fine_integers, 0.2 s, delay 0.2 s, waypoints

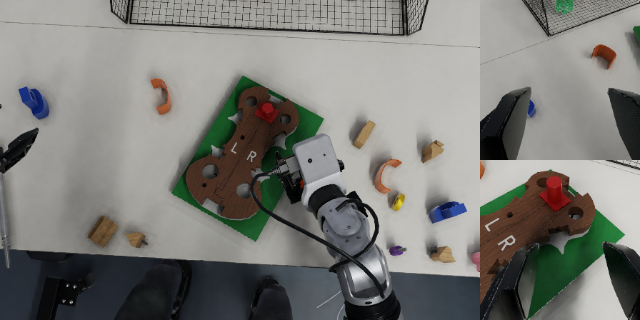R 347 -76 81, 70 46 -55, 56 -83 3, 51. L 279 307 172, 81 -29 -50, -34 -94 -1, 59. Camera 144 -33 823, 22 5 -97, 21 -98 0
34652,-7575,8083,-24417,-7760,-13297,5137,27913,30747,17247,25513,-4470,14670,5908

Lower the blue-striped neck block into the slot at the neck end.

32258,-10516,8240,-24308,-8659,-12416,5206,27904,30808,17291,25532,-4458,14724,5996
